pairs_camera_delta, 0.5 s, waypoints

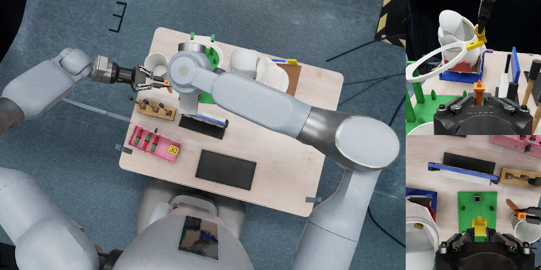R -21 -168 877, 2 -14 99, -99 -11 1, 20. L -122 -176 974, 90 12 42, -10 99 -6, 12. Camera 1138, 0 -5 -100

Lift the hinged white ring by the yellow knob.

R: rotation rx=+0.1 ry=-0.1 rz=-0.1 grip=-20 | L: position x=+60 y=-11 z=+7 rotation rx=-11.2 ry=+7.1 rz=-1.1 grip=-12
